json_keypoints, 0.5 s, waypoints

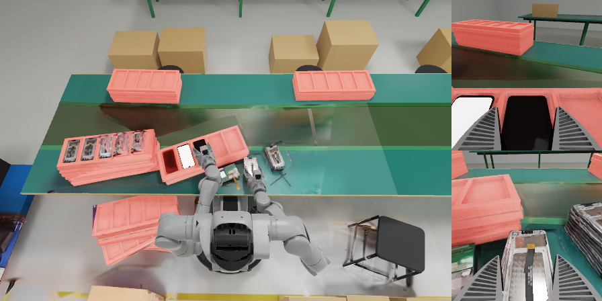R 460 -138 49, 84 7 -54, 9 -100 0, 80. L 586 182 113, 82 30 -48, 35 -94 1, 84. Camera -193 6 1461, 49 1 -87, 1 -100 -1
{"right": {"points": [360.1, -146.6, 114.5, 455.8, -87.9, 49.0, 465.0, -187.3, 49.4]}, "left": {"points": [486.8, 145.4, 170.0, 604.0, 132.8, 113.1, 567.6, 230.7, 112.3]}}

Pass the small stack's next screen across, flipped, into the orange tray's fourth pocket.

{"right": {"points": [360.2, -146.5, 114.7, 456.5, -94.6, 49.0, 464.3, -180.9, 49.4]}, "left": {"points": [486.4, 143.0, 169.0, 603.6, 129.5, 111.6, 566.9, 229.2, 111.6]}}
